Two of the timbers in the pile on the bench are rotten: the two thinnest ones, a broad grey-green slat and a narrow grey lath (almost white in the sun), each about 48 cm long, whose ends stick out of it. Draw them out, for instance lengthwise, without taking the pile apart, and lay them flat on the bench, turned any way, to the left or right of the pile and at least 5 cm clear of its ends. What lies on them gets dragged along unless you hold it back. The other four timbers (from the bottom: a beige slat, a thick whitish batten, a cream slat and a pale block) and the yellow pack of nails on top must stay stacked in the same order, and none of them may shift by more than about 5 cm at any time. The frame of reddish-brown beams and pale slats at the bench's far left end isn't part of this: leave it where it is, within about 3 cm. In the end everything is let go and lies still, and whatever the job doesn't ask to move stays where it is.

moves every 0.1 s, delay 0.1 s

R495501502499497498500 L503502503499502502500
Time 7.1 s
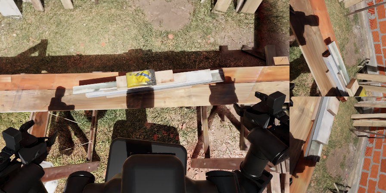C575 R605701306466557575591498542105e604718211 L393703275530559575592503461105e403716182

R490503504498495496500 L506503506497504503500
R486504505497493495500 L507504507496505504500
R486504506496493495500 L507505507497505504500
R486504506496493495500 L507506508497505504500
R486504506497493495500 L507505508496506504500e484486501
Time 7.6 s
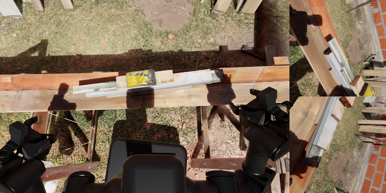C575 R599703308464563569586494551105e607715213 L396705279532565570588507454105e398713183

R486504506497493495500e514487501 L507505507496506504500e483485501
R487504506497493495500e515486502 L505505506496505505500
R488504504497494494500 L507506507496505505500
R487504505497494495500 L507506507497505504500
R486503505497493495500 L507506507497505503500
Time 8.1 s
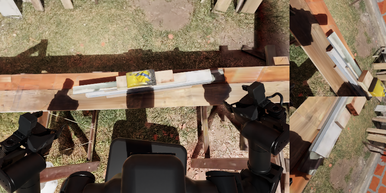C575 R592705310462569561578489561105e613710215 L400707283533571562583510445105e391707185

R487503506497493495500 L506505508496505504500
R487504506497493494500 L506504508496505504500
R487503506497493495500 L506504508497505504500
R487503506497493495500 L507505507497505504500
R487503506497494495500 L508505507497505504500
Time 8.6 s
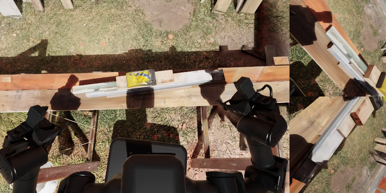C575 R586707313462576553569486571105e617704220 L403709287532577554576513437105e385701190

R486503506497493495500 L507504508497505504500
R487503506497493495500 L506504508496505504500
R488503506498494494500 L506504508496505504500
R487503506498494494500 L507505508497505504500
R486503506497493495500 L507505508497505504500
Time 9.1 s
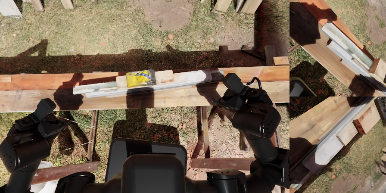C575 R579709315464582545559483579105e620698227 L406711291531583547569514429105e379695197

R488502506497493495500 L507504507496505504500
R488502506497493495500 L506504507496505504500
R487502506497493495500 L506505508497505504500
R487502506497493495500 L507505508497506504500
R487502506497494495500 L507504508497506504500
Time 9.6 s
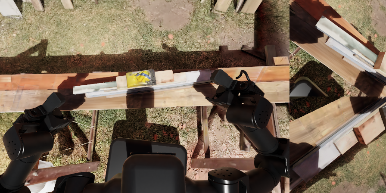C575 R572711318466588535547484587105e621691236 L410714295529588537560514421105e374687205

R487503506497494495500 L506504508497505504500
R488502506498493494500 L506504508497505504500
R488502507498493494500 L506504508497505504500
R488502507497494495500 L506504508497505504500e494475517
R488502506497493495500e497485518 L506504508496505504500e494472518
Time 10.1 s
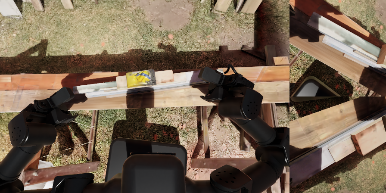C575 R566712320471592527536485592105e620686244 L413716299526592531552513416105e372679213

R487501507498493495500e497485518 L505503508496505505500
R488501507498494494500 L506504508497505505500
R488502507498494494500 L505503508497505504500
R486502506497493495500 L505504507497505504500
R487502506497493495500 L507505508497505504500
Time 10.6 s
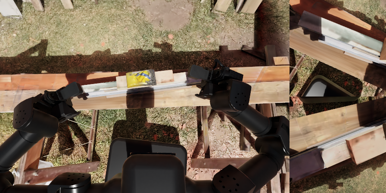C575 R559714323477595519524487596105e617680253 L416717303520595523543512410105e371670222

R487502507498493495500 L509506507496505504500
R487502507498493495500e493484517 L508505508497505504500
R487502507497494495500e492482517 L507504508497505504500
R488500507498494494500 L507504507496505504500
R487502507498493495500 L507505508496505504500
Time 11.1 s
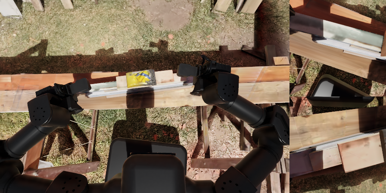C575 R553716326484598512511490599105e612675261 L420720307515598515534509406105e374674232

R487503506497493495500 L507505508497505504500
R488502506497494495500e489484516 L507504508497505504500
R487502507497493495500e489481516 L507504508497505504500
R489500508498493494500 L506505508497505504500e506492516
R488501507498494494500 L506505508497505504500e506490516
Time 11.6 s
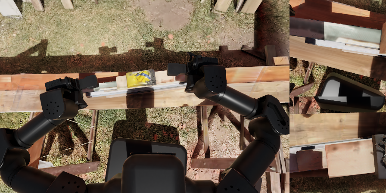C575 R546717328491599505498495600105e606670268 L423722310509599508524505403105e378675241

R487503506498494495500 L505503509497505505500
R487503507498494496500e486485513 L507504508496506504500
R488503507498495496500e486482513 L506504508496505504500
R489500507499495495500 L505503508497505504500e508489515
R488502506499497497500 L507504508498503503500e506487513
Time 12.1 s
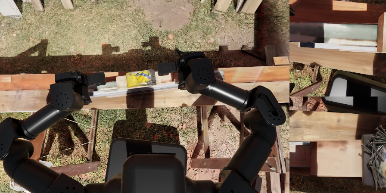C575 R540719331499600501488499599105e599665275 L427724314502600501514501401105e382673249

R487503506 L506503508
R488504506 L507505507499501501500
R488504505e489491507 L506504507
R493503503e493489505 L504502505e503491506
R495500504 L504503505e503489506
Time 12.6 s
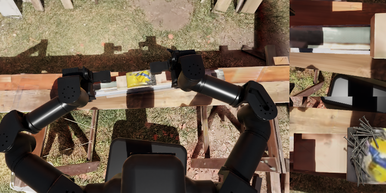C575 R534721333499600500487500599105e593663278 L430726318501600499512499401105e385671254

R493502504 L504503506
R491504502 L505504505
R492505502 L505504504
R493505502 L505504504
R494505501e494496503 L505504503e504494506
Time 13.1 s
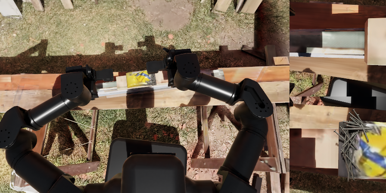C575 R530722334500600500487499599105e590662280 L432727320500600500512500401105e386668257

R495504501e495495503 L504504503e503493505
R498500502 L501501503
R497501502 L502502502
R496502501 L503502502
R496503500 L503503502
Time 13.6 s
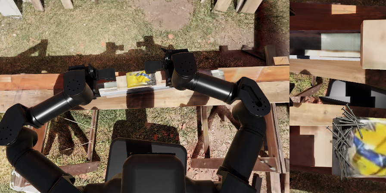C575 R528723335500600501487499599105e588662281 L434729322500600500512500401105e388667259

R496504500 L502504502
R497504500 L503503501
R497503500 L503503501e502495503
R498503500 L502503501e502494503
R498503500 L501501502
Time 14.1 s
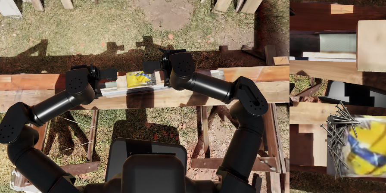C575 R527724335500600501487499599105e586662282 L435730322501600500513500401105e389667260

R498503500 L502501501
R497503500 L502501501
R498502500 L501502501
R498502500 L502502501
R498503501 L502502501
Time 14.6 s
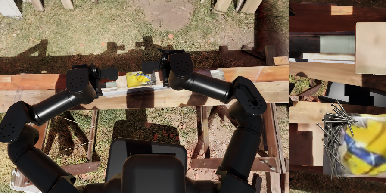C575 R526725335500600500487500599105e585663282 L436730323500600500513500401105e389667261

R498503500 L502503501
R498503500 L502503501
R497503500 L502502500
R497503500 L502502500
R499502500e498496501 L501502500
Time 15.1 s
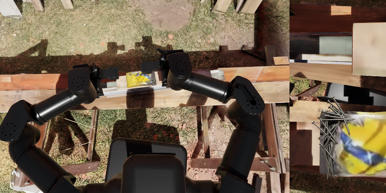C575 R524726335500600500487500599105e585663282 L437731323500600500513500401105e390667261

Re499496501
hold
hold
hold
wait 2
R500500500500500500460 L500500500500501501460
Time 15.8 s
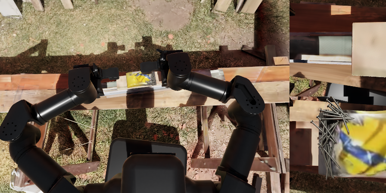C575 R525726335500600500488500599101e584662282 L437732323500600500513500401102e390667262

R500500500500500500460 L500500500500501501460
R500500500500500500460 L500499500500500500460
R500500500500500500460 L500499501500500500460
R500500500500500500460 L500500501500500500460
R500500500500500500460 L500500500500500500460
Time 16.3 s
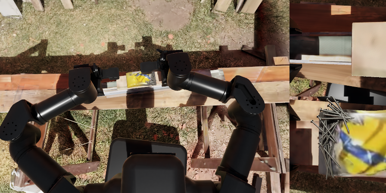C575 R525726335500600500487500599066e584662282 L437731324500600500513500401040e390667262

R500500500500500500460 L501500499500500500460
L501500499500500500460
L501500499500500500460
hold
hold
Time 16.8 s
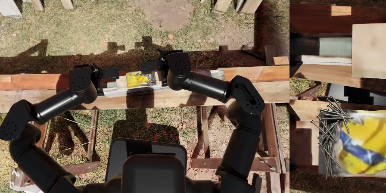C575 R525726335500600500487500599066e584662282 L437731324500600500513500401040e390667261

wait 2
R500497500 L497500499
R500494500 L495499499
R500494501 L489499499
R500495502 L485498499
R500497501 L482498500
R500497501 L482498500
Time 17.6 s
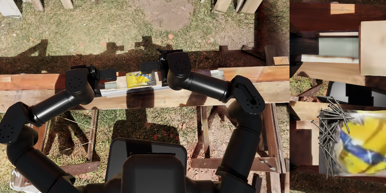C575 R525725335500600500487500599066e584661283 L433731322500600499511499401040e388667259

R500497502 L482499500
R500498502 L482499501
R500498502 L482499501
L482499500
L482499500
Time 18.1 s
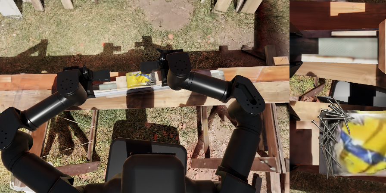C575 R524725335500600500487500599066e584661283 L425731321500600499512499401040e383666253

L482499500
L482499500501498500490
L481499500
L481499500
L481499500
